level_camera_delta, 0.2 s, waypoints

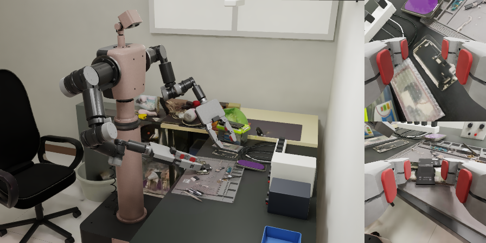R 77 836 1653, 90 38 22, 22 3 -97, 66. L 254 802 1828, 47 74 -48, -87 31 -37, 71. Camera 868, 0 34 94, 100 0 0

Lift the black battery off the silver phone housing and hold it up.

R507509502500500500497 L501505499507513492494
